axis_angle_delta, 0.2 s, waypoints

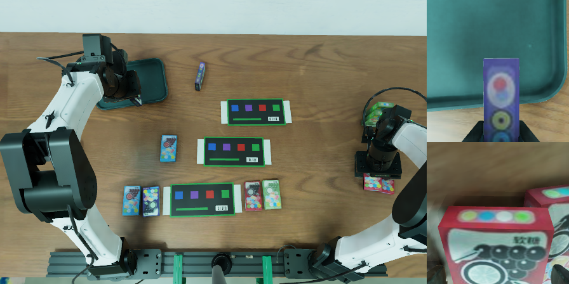R 234 -441 24, -22 -32 -92, -14 -93 35, 59. L 473 259 98, 41 -14 -90, 15 -97 22, 16. Camera 65 32 799, 33 -1 -94, 0 -100 1

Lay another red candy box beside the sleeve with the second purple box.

right position: 0.0 0.0 0.0; gripper: 5.8
left position: -2.9 -3.1 0.0; rotation: -0.96 -0.12 -0.25 7.9; gripper: 1.5
